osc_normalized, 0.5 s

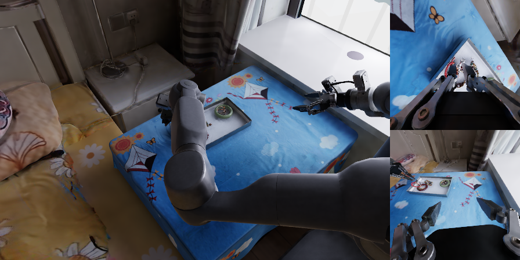R 416 -202 179, 81 15 -57, 18 -98 0, 88. L 658 163 65, 35 -18 -92, 55 -76 35, 16. Camera 48 581 904, 52 -41 -75, -62 -78 0

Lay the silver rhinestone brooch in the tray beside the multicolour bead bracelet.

[0.000, 0.000, 0.000, 0.000, 0.000, 0.000, -1.00, 0.008, -0.005, -0.007, 0.002, -0.003, -0.003, 0.62]
